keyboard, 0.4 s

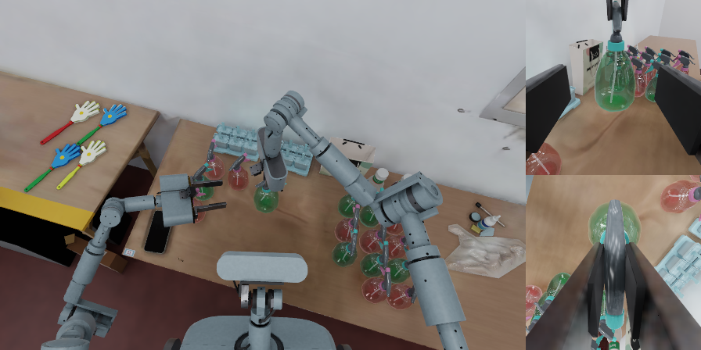R 37 962 450, -1 100 0, -26 0 97, 14. L -114 1005 422, 96 17 20, 21 0 -98, 68. Camera 1336, 2 90 44, 100 -2 0

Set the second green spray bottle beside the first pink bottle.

R> a55 r37 s18 e8 x14 L> d57 r39 w3 e5
